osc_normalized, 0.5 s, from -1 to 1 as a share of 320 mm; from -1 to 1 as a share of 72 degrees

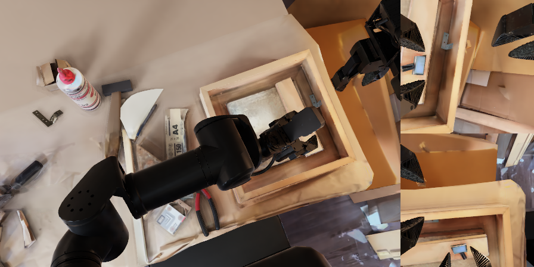R 373 -422 149, -14 1 -99, 6 100 0, 54. L 316 -305 83, 14 -71 -69, -98 -19 0, 46. Camera 205 18 983, 20 -7 -98, -32 -95 0

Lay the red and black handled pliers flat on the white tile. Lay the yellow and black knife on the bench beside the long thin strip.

[-0.002, 0.001, -0.001, -0.001, 0.000, 0.000, -0.14, -0.030, 0.225, 0.137, 0.005, 0.008, 0.053, -0.48]
